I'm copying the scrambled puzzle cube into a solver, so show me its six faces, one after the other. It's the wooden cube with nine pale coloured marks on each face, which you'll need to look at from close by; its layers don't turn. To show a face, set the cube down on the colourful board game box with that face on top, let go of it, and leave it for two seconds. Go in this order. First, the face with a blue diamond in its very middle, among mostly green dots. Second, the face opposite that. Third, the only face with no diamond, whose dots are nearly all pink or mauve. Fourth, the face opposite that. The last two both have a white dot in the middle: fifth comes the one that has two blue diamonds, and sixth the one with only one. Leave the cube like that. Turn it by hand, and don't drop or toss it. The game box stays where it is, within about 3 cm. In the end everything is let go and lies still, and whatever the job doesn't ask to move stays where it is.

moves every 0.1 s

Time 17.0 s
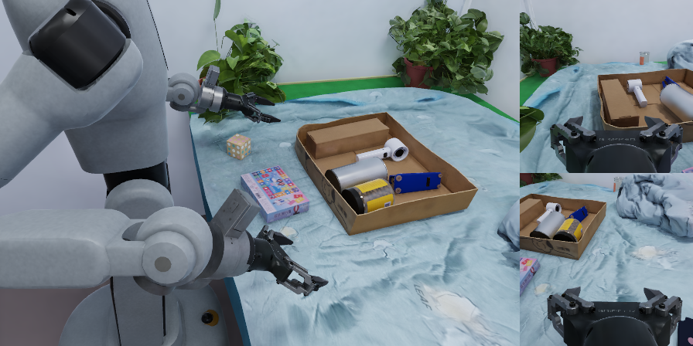C536 R525633362569560541552500414102e384589329 L517633510594530515515503401102e354602491

L492502500500500501484
L485504500499499501484
L478504500499499502488
L475505500499499502500e479476503
L473504500500499502500e479473505
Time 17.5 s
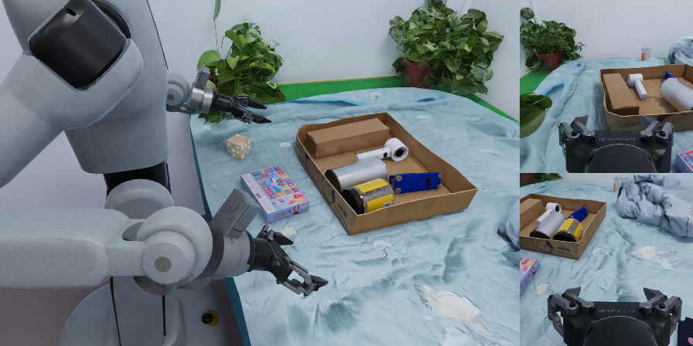C536 R525633362569560541552500414102e384589329 L507635510593532516516502401087e347595490

L473506500500499503500
L473505500499498503500
L473504501499498502500
L473505501499499502500e483471501
L473506500500499503500e484470504
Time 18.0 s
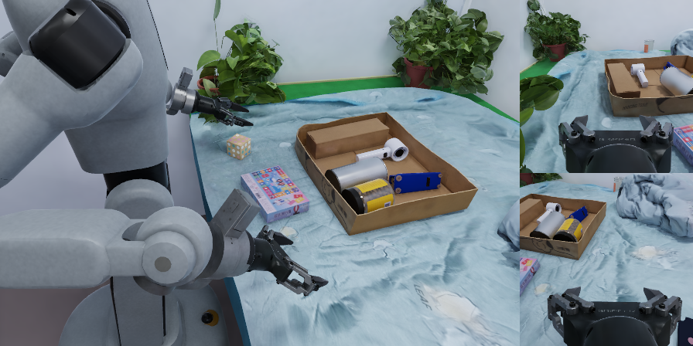C536 R525633362569560541552500414102e384589329 L494639511591537518519502402087e338582488

L473505501500499503500
L473505500499499503500
L473505500499498503500
L473505500
L476505500500499502500e491473503
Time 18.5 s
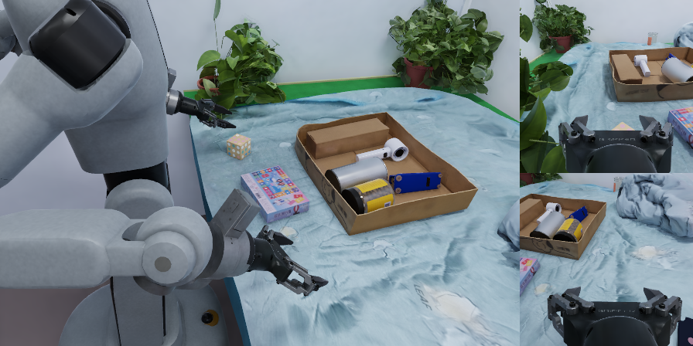C536 R525633362569560541552500414102e384589329 L480641511589541520521502402087e332568486

L478507501e493476506
L483505500499499502500
L484505500
L488503500
L490503500499499501500e498489505
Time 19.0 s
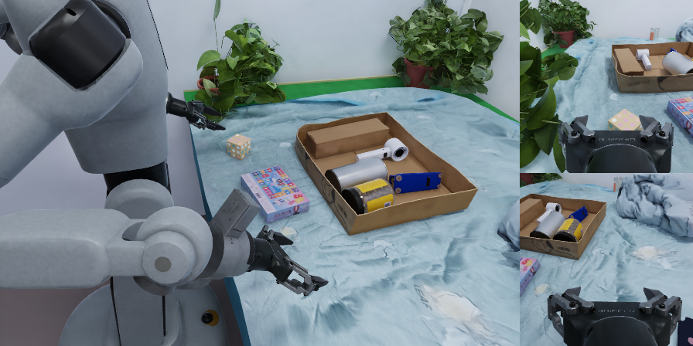C536 R525633362569560541552500414102e384589329 L473643511588543521522501403087e329560487

L492503501e499490507
L493502499
L493502499499500501500
L492503500
L493502501
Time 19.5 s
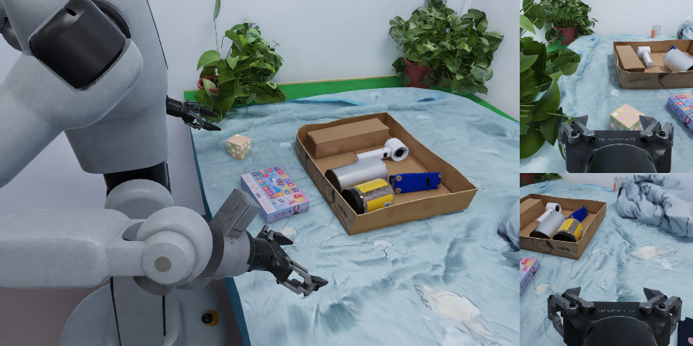C536 R525633362569560541552500414102e384589329 L469643511587544521523501403087e329556489

L493502500500499501500
L493503500
L494502500e500494504
L497501500e500496506
L498502499
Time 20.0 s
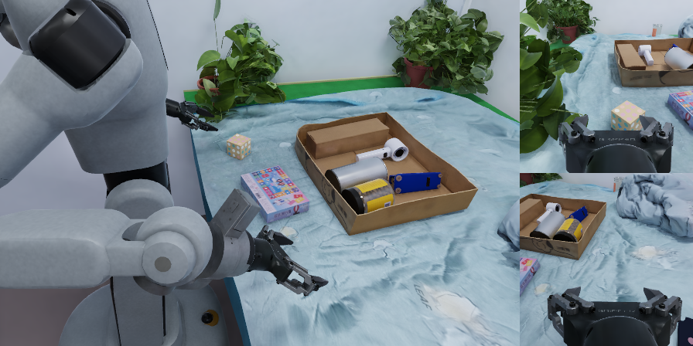C536 R525633362569560541552500414102e384589329 L467644511587545521523501403087e329553490

hold
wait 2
L503495497498503507500
L508489493496507514500
L517480491497511514500
L519483491498513514500
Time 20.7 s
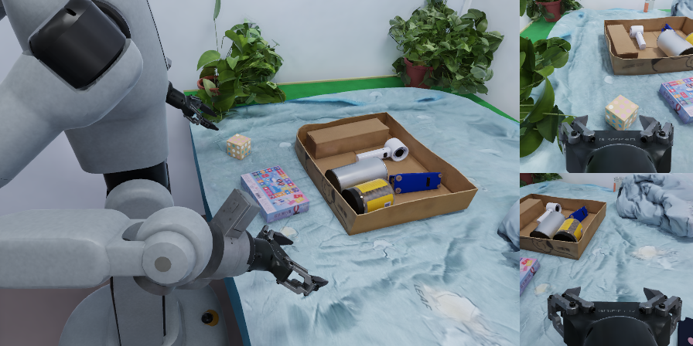C536 R525633362569560541552500414102e384589329 L469643509577563510514499401087e331551501

L518490494499513513500
L519492495500513512500
L517498497501513512500
L518500498501515512500
L515504500501514511500e544497566
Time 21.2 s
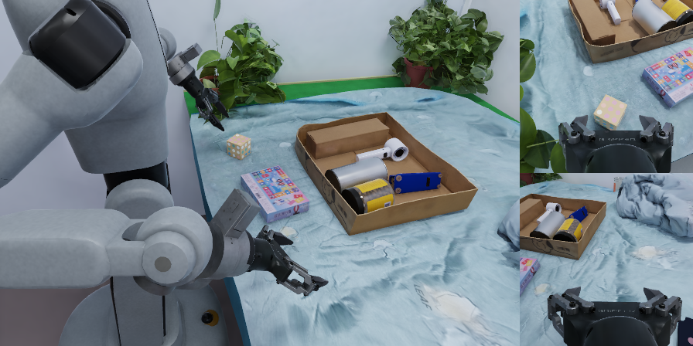C536 R525633362569560541552500414102e384589329 L476642506560579492490498401087e344559525

L513506504503513509500e552475570
L507508503503512508500
L505507504502509506500
L504506503502508505500
L504506502502508505500e532479525
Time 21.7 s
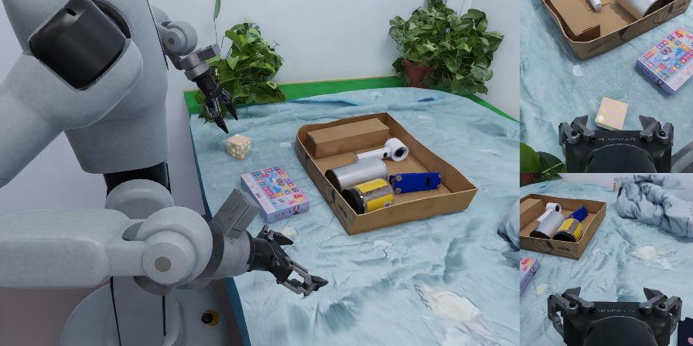C536 R525633362569560541552500414102e384589329 L480646506548586485471500404087e364549549

L503505502502508505500e532480522
L504505503502509505500
L503506503502510505500
L503507504502511505500
L502507505503513505500
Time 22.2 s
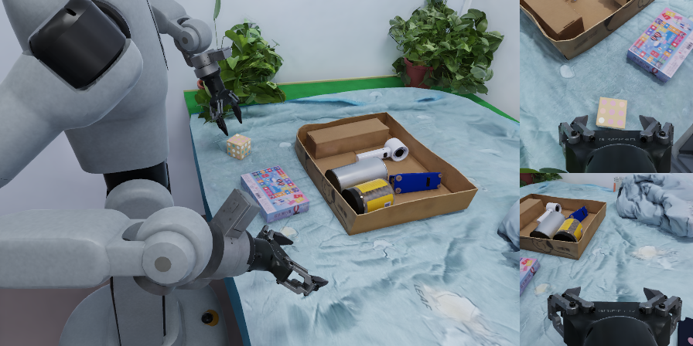C536 R525633362569560541552500414102e384589329 L481648507537591480454499411087e379541558

L502506506504515506500
L501503504502509504500
L500501504
hold
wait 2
L502510497500500500500
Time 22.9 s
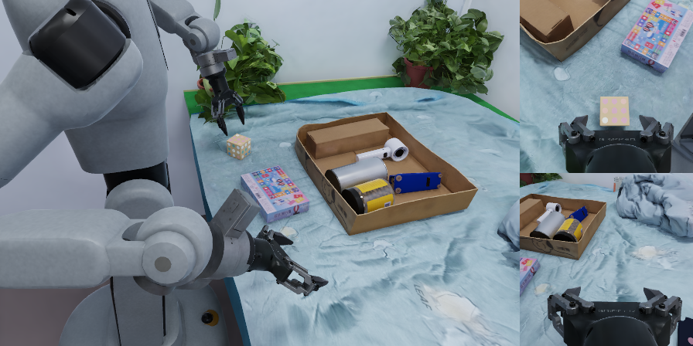C536 R525633362569560541552500414102e384589329 L482650508533592478445500417087e386539560

L504521494
L505527492
L507527494
L506522496500500500494
L504517498501500500494
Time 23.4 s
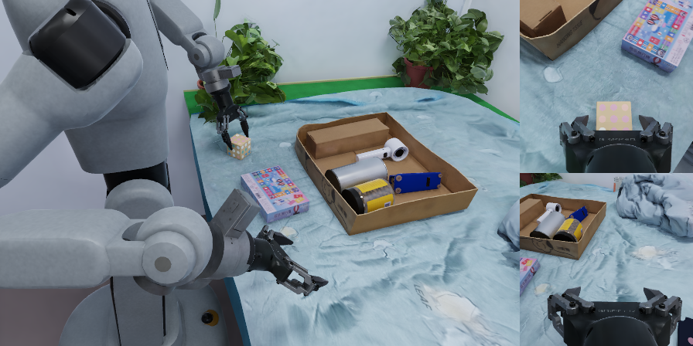C536 R525633362569560541552500414102e384589329 L485661504533592478445500417084e397542563

L502509499500500501460
L501504499500500500460
L501501501500499500463
L500501499500500500479
L500492498499499498479e493495499
